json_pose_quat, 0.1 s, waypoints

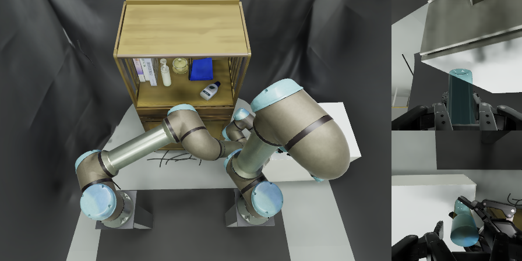R 318 -518 140, 18 0 -98, 0 100 0, 63. L 316 -524 59, -45 -78 -43, 87 -50 -1, 38. Camera -138 -41 1168, 46 -1 -89, -2 -100 0
{"right": {"position": [0.318, -0.518, 0.140], "rotation": [0.088, -0.002, 0.996, -0.001], "gripper": 0.063}, "left": {"position": [0.316, -0.524, 0.059], "rotation": [0.265, 0.732, 0.424, -0.464], "gripper": 0.038}}

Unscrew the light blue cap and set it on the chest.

{"right": {"position": [0.318, -0.518, 0.138], "rotation": [0.087, -0.002, 0.996, 0.001], "gripper": 0.024}, "left": {"rotation": [0.267, 0.730, 0.425, -0.464], "gripper": 0.000}}
